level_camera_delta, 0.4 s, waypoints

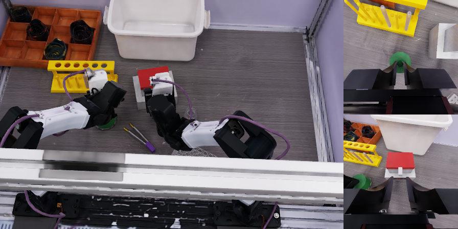R -40 1153 738, -17 25 95, 98 -1 18, 39. L -222 1210 717, -17 68 71, 97 0 23, 19. Camera 1284, 0 87 50, 100 0 0

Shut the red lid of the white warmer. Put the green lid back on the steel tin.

R551522416479477486509 L500496496499499500524
